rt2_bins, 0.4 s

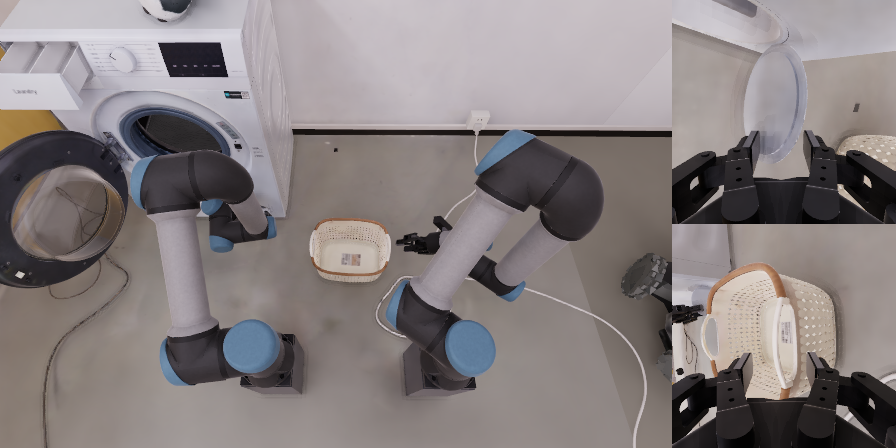R 407 -180 201, 22 74 -63, -8 -64 -77, 47. L 532 342 117, 17 -50 -85, 18 -83 52, 39. Camera -153 42 1373, 48 2 -87, 1 -100 -1

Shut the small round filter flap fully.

0 128 128 128 128 128 128 116 126 144 127 128 128 128 140
